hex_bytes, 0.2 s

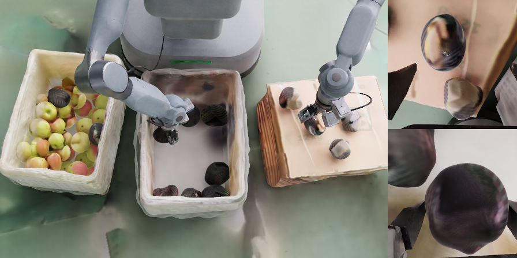R -78 1817 635, -11 99 3, 55 9 -83, 78. L 447 1593 624, 2 100 1, -92 2 -40, 99. Camera 1924, 2 94 34, 100 -2 0

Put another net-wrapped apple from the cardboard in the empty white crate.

7FE7FC7FA8067FC80458D80078A82D7F48097CC07C
